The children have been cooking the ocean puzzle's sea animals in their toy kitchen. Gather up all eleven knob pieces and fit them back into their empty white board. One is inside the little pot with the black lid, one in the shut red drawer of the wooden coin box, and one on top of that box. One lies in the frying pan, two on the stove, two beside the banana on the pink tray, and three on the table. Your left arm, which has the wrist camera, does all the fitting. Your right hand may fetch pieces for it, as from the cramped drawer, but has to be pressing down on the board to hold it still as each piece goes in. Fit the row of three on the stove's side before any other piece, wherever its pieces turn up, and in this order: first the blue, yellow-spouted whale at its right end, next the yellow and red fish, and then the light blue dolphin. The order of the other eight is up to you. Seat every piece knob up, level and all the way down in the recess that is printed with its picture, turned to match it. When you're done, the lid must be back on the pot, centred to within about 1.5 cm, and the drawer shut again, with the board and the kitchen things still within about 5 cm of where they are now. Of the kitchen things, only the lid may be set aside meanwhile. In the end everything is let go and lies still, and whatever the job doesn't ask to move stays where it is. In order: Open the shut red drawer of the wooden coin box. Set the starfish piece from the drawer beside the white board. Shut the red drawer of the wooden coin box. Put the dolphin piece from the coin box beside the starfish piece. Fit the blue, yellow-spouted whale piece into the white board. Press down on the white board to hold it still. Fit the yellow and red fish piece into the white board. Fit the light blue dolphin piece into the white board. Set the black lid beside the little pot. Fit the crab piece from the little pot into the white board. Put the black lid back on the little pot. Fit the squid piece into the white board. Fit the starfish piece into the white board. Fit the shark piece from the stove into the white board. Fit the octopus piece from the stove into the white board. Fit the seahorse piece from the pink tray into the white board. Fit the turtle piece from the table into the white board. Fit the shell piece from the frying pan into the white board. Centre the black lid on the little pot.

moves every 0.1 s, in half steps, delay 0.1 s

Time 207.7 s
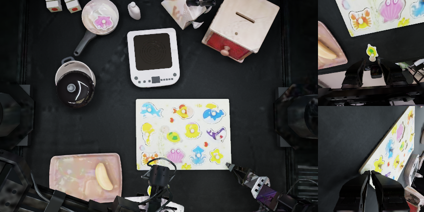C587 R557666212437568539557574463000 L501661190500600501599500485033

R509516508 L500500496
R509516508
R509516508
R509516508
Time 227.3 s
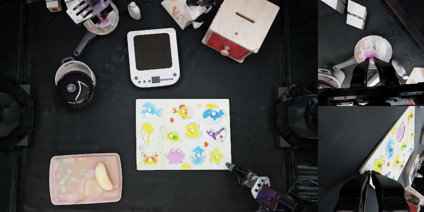C587 R557666212437567539557574463000 L459660325490599505576505564010

R511516507 L548456424497556499491
R511516507 L567466392496576500491
R509514508 L575476366495594503491
R509514508 L576484355491602505491
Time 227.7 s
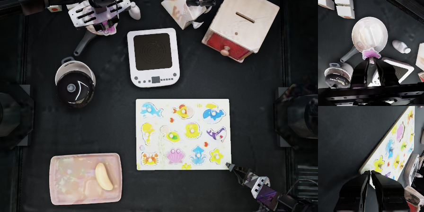C587 R557666212437567539557574463000 L469655310491599506596507529010

R511514507 L573488354490610506491
R512516509501502495500 L571490355490612506491
R509514508 L572490361490614503491
R509516508 L575492362490614503491
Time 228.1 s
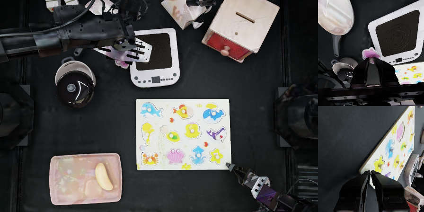C587 R557666212437567539557574463000 L481653286491599506592511461010

R509514508 L572498364490614506491
R510514506 L573498363490614506491
R510516510 L575498362490614506491
R509516508 L574498360490614506491
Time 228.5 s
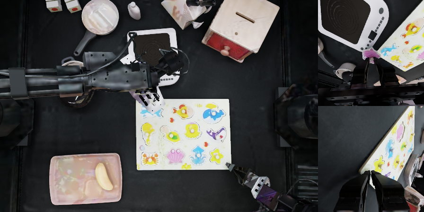C587 R557666212437567539557574463000 L495654260491599506536509407010

R509514508 L575500358490612506491
R510514510 L576500355489610504491
R511514507 L573502359489598504491
R512516509501502495500 L568504366490590503491
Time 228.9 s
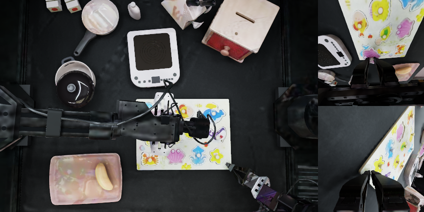C587 R557666212437567539557574463000 L506655240491599506478504402010

R509514508 L557506386492572502491
R509516508 L550506402494558501491
R509516508 L533520430496542500491
R511516507 L523532448496534500491
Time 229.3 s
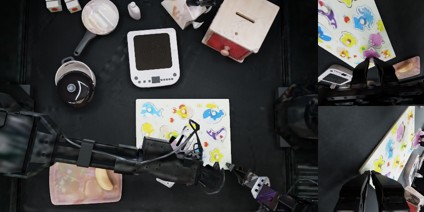C587 R557666212437567539557574463000 L514658224490599506444500417010

R511516507 L513528467497522499491
R509514508 L509520479496512498491
R509514508 L506506483498506497491
R511516507 L504496484498504497491
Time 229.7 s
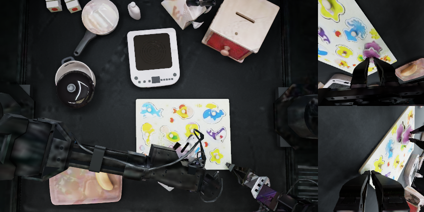C587 R557666212437567539557574463000 L515664222490599506438498422010

R511516507 L503492485498504497491
R511514507 L503490485498504497491
R510516510 L503490485498504497491
R509516508 L501490486498504497491
R512516509501502495500 L502490487
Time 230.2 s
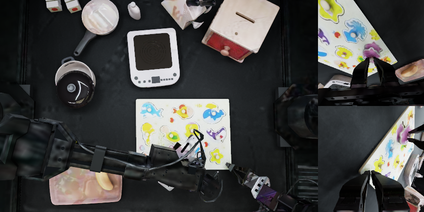C587 R557666212437567539557574463000 L516664221490599506437499422010

R511516507 L502490492
R508514507 L501488495
R509514508 L502490499
R511516507 L501490502
